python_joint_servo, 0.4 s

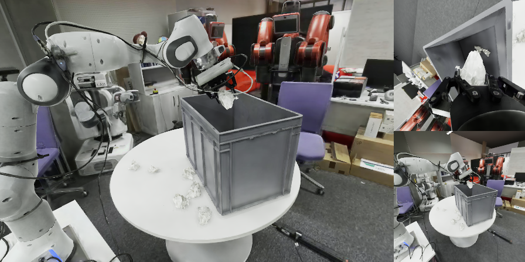R joints -19 19 -3 -76 0 124 -64, 725 -281 512, 43 -21 -88, -58 68 -44, 58. Camera 57 -757 742, 64 65 -41, 68 -73 -7
arm.servo_j([-0.323, 0.337, -0.051, -1.328, -0.005, 2.162, -1.116])
arm.gripper.move(0.058)

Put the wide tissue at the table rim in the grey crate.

arm.servo_j([-0.325, 0.386, -0.047, -1.266, 0.052, 2.151, -1.167])
arm.gripper.move(0.019)
